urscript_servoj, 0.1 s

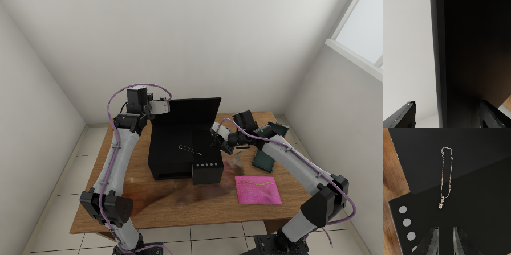R joints 26 96 93 -47 -29 -30, 357 -45 285, 30 68 -66, 92 -40 1, 11. L joints -11 102 118 -39 -11 86, 512 239 425, 92 1 -40, -40 0 -92, 49. Camera -80 76 898, 67 -3 -74, -6 -100 -1
servoj([0.4543, 1.6696, 1.6227, -0.8174, -0.5024, -0.5211]) # right
rq_move(223) # right
servoj([-0.1992, 1.7836, 2.0513, -0.6797, -0.1894, 1.4935]) # left
rq_move(116) # left

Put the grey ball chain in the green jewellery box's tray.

servoj([0.5270, 1.7898, 1.7602, -0.9393, -0.3637, -0.4585]) # right
servoj([-0.1976, 1.7788, 2.0493, -0.6774, -0.1793, 1.4937]) # left
rq_move(119) # left
